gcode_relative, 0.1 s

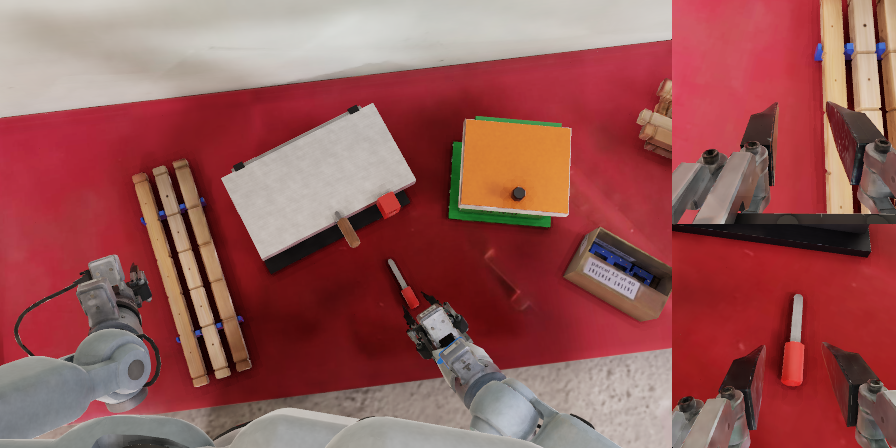R 279 -46 73, 56 44 -70, 70 -70 12, 38. L 247 444 150, 50 28 -82, 48 -88 0, 31. Camera 122 68 1431, 20 3 -98, 16 -99 0

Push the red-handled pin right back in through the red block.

T1 G91 G1 X-1.4 Y-0.9 Z-2.3 A0.6 B1.4 C-1.6 S37.8
T2 G91 G1 X0.0 Y0.0 Z0.0 A0.0 B0.0 C0.0 S31.6
